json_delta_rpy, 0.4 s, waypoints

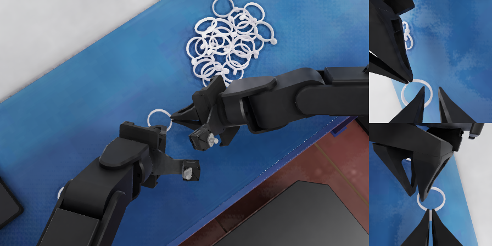R 519 15 78, 52 66 -55, 80 -15 58, 3. L 516 57 59, 25 -63 -73, -57 51 -64, 19. Base. Camera 328 143 885, 21 -15 -97, -59 -80 0

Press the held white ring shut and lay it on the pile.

{"right": {"position": {"x": 3.3, "y": -9.2, "z": -5.0}, "rotation": {"roll": 1.1, "pitch": 0.8, "yaw": 0.1}, "grip": 0.00}, "left": {"position": {"x": -8.5, "y": 12.6, "z": 11.8}, "rotation": {"roll": -0.5, "pitch": 1.4, "yaw": 1.0}, "grip": 0.20}}
